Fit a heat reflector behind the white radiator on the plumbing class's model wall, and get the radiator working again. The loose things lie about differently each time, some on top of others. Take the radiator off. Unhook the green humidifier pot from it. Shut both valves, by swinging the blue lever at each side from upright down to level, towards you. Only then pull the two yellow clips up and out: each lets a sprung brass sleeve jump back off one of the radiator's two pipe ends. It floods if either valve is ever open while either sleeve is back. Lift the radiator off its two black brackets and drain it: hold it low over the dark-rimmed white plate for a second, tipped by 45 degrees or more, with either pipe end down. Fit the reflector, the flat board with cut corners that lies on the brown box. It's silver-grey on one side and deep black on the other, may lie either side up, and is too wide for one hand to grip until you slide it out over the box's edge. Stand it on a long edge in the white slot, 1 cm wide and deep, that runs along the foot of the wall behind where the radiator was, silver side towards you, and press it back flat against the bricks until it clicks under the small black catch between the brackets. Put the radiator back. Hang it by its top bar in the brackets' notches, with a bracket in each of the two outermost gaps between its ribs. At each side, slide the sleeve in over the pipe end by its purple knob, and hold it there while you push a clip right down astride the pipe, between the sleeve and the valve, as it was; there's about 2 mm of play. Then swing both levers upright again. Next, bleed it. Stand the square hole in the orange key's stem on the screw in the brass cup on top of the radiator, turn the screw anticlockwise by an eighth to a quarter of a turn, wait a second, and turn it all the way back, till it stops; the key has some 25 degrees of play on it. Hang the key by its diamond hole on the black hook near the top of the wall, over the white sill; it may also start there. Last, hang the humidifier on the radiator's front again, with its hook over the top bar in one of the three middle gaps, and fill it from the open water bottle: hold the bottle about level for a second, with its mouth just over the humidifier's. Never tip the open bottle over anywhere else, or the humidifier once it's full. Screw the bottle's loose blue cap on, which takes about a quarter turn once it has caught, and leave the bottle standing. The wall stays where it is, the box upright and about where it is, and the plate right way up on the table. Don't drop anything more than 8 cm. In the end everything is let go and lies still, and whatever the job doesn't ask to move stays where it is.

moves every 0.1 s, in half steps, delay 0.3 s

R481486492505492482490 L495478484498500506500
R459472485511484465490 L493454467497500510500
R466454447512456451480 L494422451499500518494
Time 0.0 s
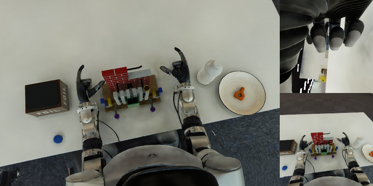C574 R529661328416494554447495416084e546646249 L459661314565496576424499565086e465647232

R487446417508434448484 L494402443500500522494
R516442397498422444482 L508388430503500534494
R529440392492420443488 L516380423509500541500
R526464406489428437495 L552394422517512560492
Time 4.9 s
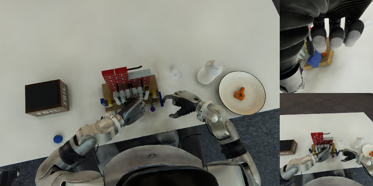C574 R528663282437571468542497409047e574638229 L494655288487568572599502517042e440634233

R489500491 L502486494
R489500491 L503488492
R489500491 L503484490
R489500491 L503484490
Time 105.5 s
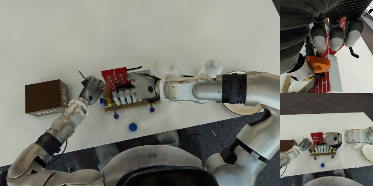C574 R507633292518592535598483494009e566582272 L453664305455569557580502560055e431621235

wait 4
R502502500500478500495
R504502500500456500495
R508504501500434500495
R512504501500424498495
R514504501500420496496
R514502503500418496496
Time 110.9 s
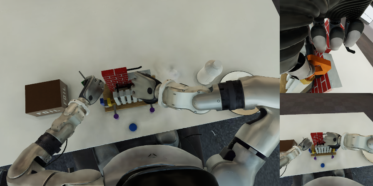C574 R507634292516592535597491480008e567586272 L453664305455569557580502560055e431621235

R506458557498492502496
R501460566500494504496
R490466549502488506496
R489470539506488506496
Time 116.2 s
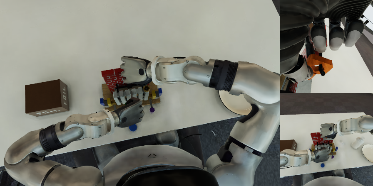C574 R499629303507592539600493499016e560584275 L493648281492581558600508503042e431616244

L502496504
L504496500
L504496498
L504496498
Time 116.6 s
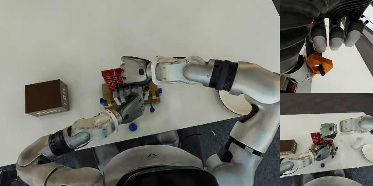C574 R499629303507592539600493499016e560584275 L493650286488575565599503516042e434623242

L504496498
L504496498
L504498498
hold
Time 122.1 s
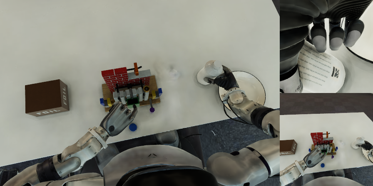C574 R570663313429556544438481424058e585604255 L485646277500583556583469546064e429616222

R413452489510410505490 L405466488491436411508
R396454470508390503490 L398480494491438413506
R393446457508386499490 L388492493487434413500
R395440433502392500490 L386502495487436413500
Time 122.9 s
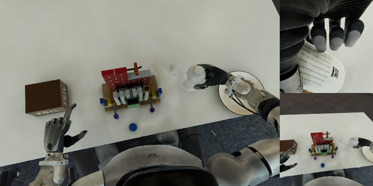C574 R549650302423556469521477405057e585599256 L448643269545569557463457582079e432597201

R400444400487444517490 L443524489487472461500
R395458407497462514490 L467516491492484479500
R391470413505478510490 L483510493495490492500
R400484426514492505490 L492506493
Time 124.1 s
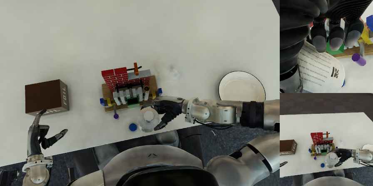C574 R511641269442555440559478423057e582595260 L433647268552556565431483570079e433599200

R491488491502494506490
R491488491502494506490
R494492496
R496496496
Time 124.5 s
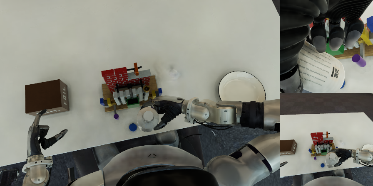C574 R510641269442555440559479422057e581595261 L433648268552556565431483570079e433599200

hold
hold
hold
hold
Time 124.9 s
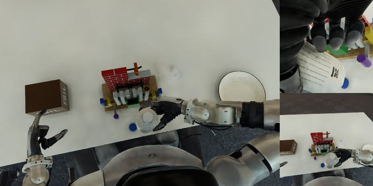C574 R509639268442554440561481423057e581594261 L433648268552556565431483570079e433599200

R500508498485506487490
R500514496470512476490
R498520494453518464490
R500524494445522462490
R496524498439520461490
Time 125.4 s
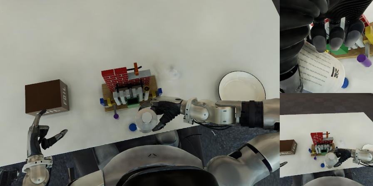C574 R509640268443555438560476424057e580594262 L433648268552556565431483570079e433599200

R495524508439520463490
R489522513436518467490
R488520519436518469490
R486516523436518471490
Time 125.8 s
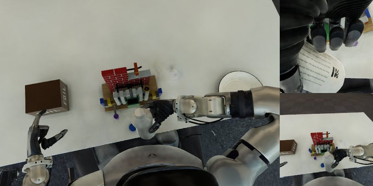C574 R508643266449546427545442432057e573592269 L433648268552556565431483570079e433599200

R486512527436520473490
R490506519434520475490
R495502512432520477490
R498494504433520479490
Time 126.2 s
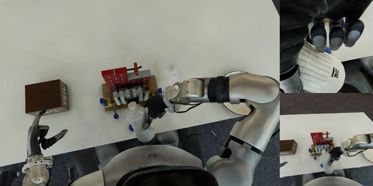C574 R504647268451527417527414456057e563593276 L433648268552556565431483570079e433599200

R498486500435520481490
R500482498445518486490
R500482498453516488490e490526503
R500488500470512494490e498520502
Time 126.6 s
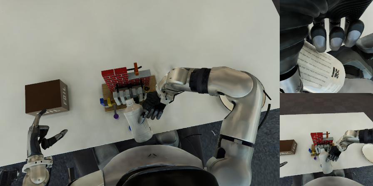C574 R502648269446503416511401489057e554596280 L433648268552556565431483570079e433599200

R500488502484506497490
R500490504494502500490
R500492502494502500490
R500492504
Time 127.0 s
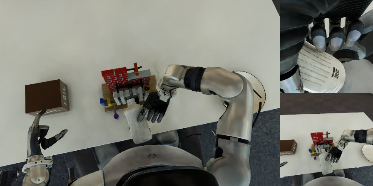C574 R502646269440489421505401510057e552599281 L433648268552556565431483570079e433599200

R500490502494504500490
R500492502
R498494500
hold
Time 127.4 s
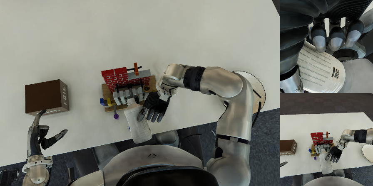C574 R502646269440488421505401511057e552599281 L433648268552556565431483570079e433599200

hold
hold
hold
hold
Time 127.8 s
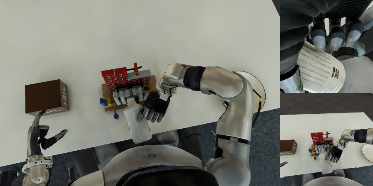C574 R502645269439487422504401513057e552599281 L433648268552556565431483570079e433600200

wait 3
R502508502522498506490 L503510488500516500500
R506516502543496511490 L506522478500532500500
R506516500563490519490 L511530469500546500500
R504512498573486522490 L515534463498550500500
R509502493576482526490 L515536459498552500500
R511492483576480528490e565498467 L515536459498550500500
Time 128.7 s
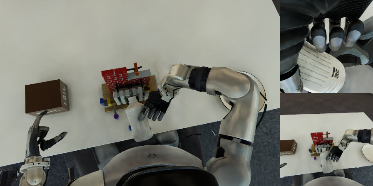C574 R503647270439498421508400497057e556598279 L433650266559555559439483577079e433602200

R512484477576480532490e567502459 L513532463496542500500
R512480477578480534490 L511526467496534500500
R495470482573476536490 L506516476496520500500
R479464484567472537490 L503506486498510500500
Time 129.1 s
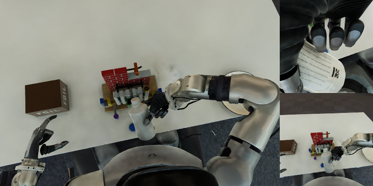C574 R507647269443524421523413457057e567596275 L435655261574555540464482591079e433611202

R435450487545476538490 L500502494
R402440492525484538490
R376466490515496541490
R372496496515512543490
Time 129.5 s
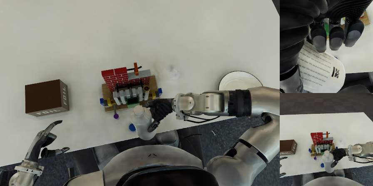C574 R506642267446544428544442432057e574596269 L437658257578555529475484596079e433615204

R374534496518514529490 L500496504
R378548500525512518490 L500498502
R381560503528512506490
R387566505530514500490
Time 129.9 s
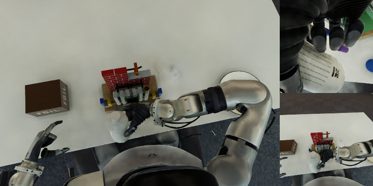C574 R486640263441538429557459429057e561603277 L437658257578555529476484596079e433615204

R393560504530514498490
R399554506528516498490
R421546508524514500490
R437542509520512500490
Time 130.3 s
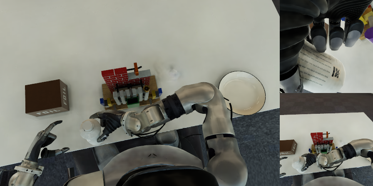C574 R465651261437546437556470423057e539614278 L436658257578555529475484596079e433615204

R465536509514508503490
R480532502510504505490
R490516499506500506490
R493504491506498506490
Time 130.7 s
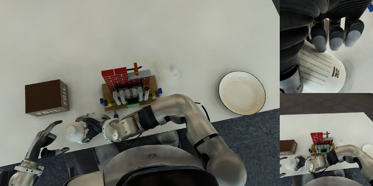C574 R452660261436555447549477416057e525619273 L436658257578555529475484596079e433615204

R497502490504496502514
R499502490504498502510
R499502490
R497500490
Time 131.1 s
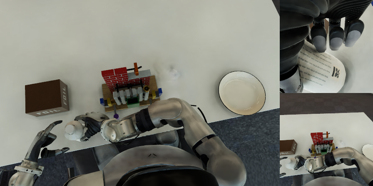C574 R450663262434555449548479415057e523621271 L436658257578555529475484596079e433615204

R499500492
R499500492
R498500494500498500521
R498500496500498500521
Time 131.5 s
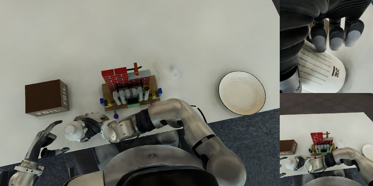C574 R450663262433555450548481415060e523622270 L436658257578555529475484596079e433615204

R498500496498498500510
hold
hold
hold
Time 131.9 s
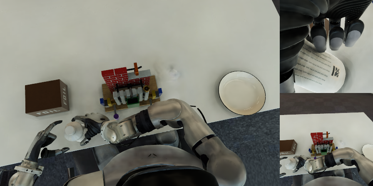C574 R450663261434555450549481415078e523622270 L436658257578555529475484596079e433615204

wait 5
R513480509
R525460518
R537438519502494500500
R543432517504490500500
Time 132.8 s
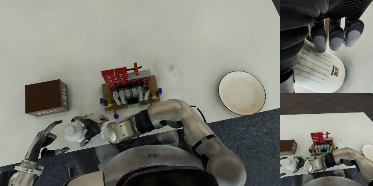C574 R450663261434555449549481415079e523621271 L436658257578555529475484596079e433615204

R560440497520456502492 L517514507
R576452478534426501492 L537528515
R586472473548406500488 L547534516498502500490
R589492471552402498491 L543530513500502500490
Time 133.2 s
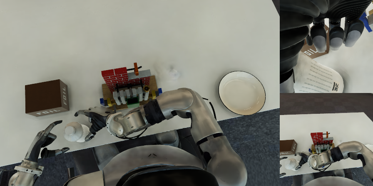C574 R457654265437557447554483418079e530614277 L436658257578555530475484595079e433615204

R590514481558404499487 L527518508500502502469
R593528489564408501490 L516510501500502502473
R594546501570412500490 L506502500500502500491
R593556513576418500494 L504502498500502500492
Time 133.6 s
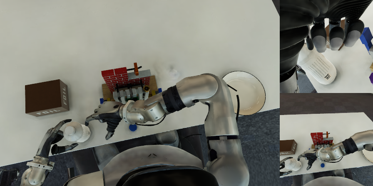C574 R471649263468573439589501454063e540602281 L443663260578555530474484595065e435618204

R584562523578426502500 L504502498498502500492
R574562532580432504500 L504502498
R554558530574444506500 L509486507494510500490
R534554529568456507500 L513468513488518497490
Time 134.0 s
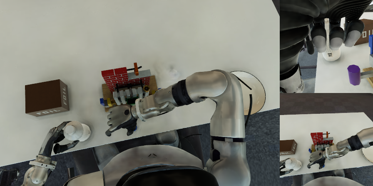C574 R488657263496595470598510516050e544597281 L444663260578555530475484595056e434618204

R516542523554470506500 L532466529483542493490
R509534519542478505500 L549466546483560485490
R505520516524490504500 L560476547495574484490
R503508512512498503500e512512501 L560490531501576486490
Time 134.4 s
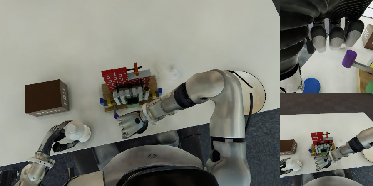C574 R495665265496600504589501546050e543597281 L445662261579558518484492598056e433616207

R503502510e516508499 L553500518511568491490
R501498510 L545504514516560495490
R499498510 L531504509516544499490
R501498510 L521502508518534501490
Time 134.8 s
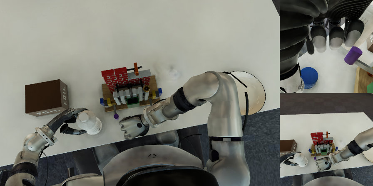C574 R495669266494598517585496552050e543599281 L457659270582552475533493594056e431622222

R501498508 L510498505512518501490
R500498504 L503492508510506499490
L499490508506500496490
L501488510508498497490
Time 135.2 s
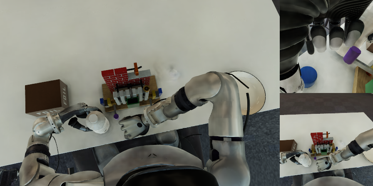C574 R495669267494598518585496552050e544599281 L462661270574554460553489584056e434628231

L501488510508498497490
L501486512508500497490
L499490508
L500492506
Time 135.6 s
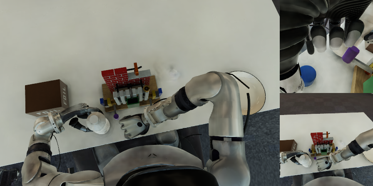C574 R495669267494598518586496551050e544599281 L462661270574554459554488583056e435628233

L500496502
hold
hold
R500514500 L496506506502498502490
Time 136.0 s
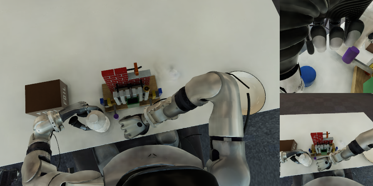C574 R495669267493598518586496551050e544599281 L462660271574554460555485582056e435628233

R500528500 L491516509506498504490
R500534502500500498493 L491522507
R502532502500500498493 L494524502
R502524500 L496516500
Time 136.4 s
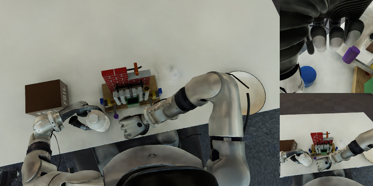C574 R495670267493598518586497551050e544600281 L462660271574555462554484582056e435629234

R502520498 L498508500
R502512498500498500476e506516498 L498506496496502502514
R502508496500498500476e508512499 L500504496496502502506
R502504498500498498492 L500504496
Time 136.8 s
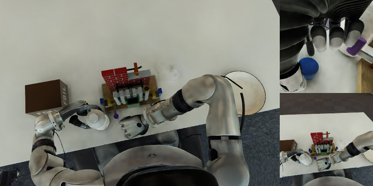C574 R495674267494598519586496551044e543604281 L461663273574557464554483583056e438631237

R500502498500498498493 L502506494
R500502498498500500493 L502508494
L500508494
L500506494498502502515
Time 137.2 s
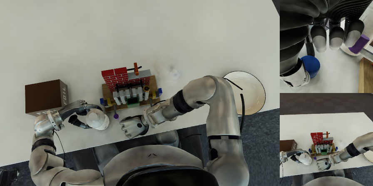C574 R495675267493598519586496552029e544605281 L460663273574557464553482583059e438631237

L500504494498502500515
L500502498498500500507
hold
hold
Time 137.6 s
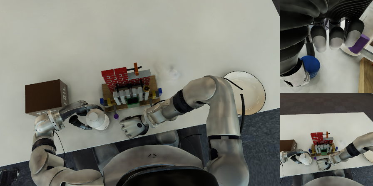C574 R495675267493598519586496552029e544605281 L461663272573557463555484582065e438631238

hold
hold
hold
R500494498
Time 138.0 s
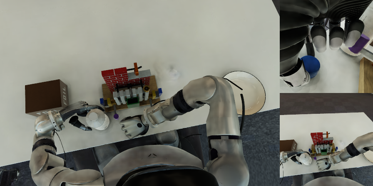C574 R495675267493598518586496552029e544605281 L461664272573556462555484582068e438631237

R500486498
R500482498
R500480502
R500480502
R500480502 Le506510496
R500482502 Le508510495
R500488502
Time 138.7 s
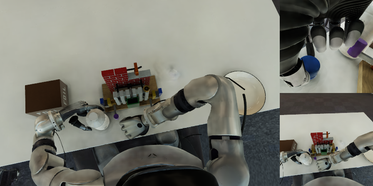C574 R495673267493598518585496552029e544604281 L461664272573557462554484582068e438631237

R500492502
R500494502 L502502498
R500494504
R500494504
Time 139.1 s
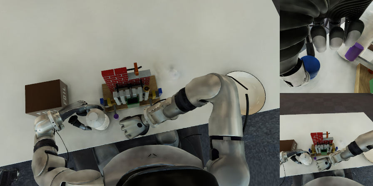C574 R495671267493598518585497552029e545602281 L460663272574556463554484583068e439632237

R500496506
R500498502
hold
hold
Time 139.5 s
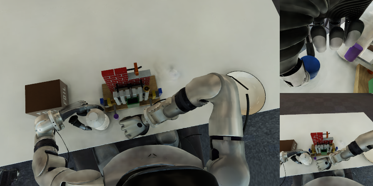C574 R495671267493598518585496552029e545602281 L460663272573557463554484582068e439632237

R496472496
R495446492500504500490
R487418485
R484404477
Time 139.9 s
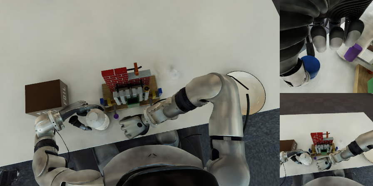C574 R495670267493598518585496552029e545600281 L460663272573557463554484583068e439632237

R476398476496498500490
R472400476496494500490
R461406481494488500490
R455408488494482500490
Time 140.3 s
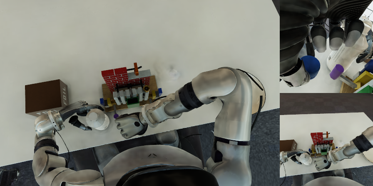C574 R493655266494598520586495550029e546590280 L461663272574556462554484583068e439632237

R442422499494474500490
R431430507494468500490
R426456518496462500490
R432472527496464502490
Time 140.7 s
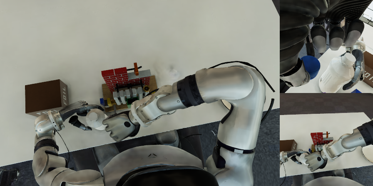C574 R485637264493598519580494560029e541578276 L461663272574556462554484583068e439632237

R451486530500474502490
R461494531500482502490
R468502528500484502490
R470508526500484502490
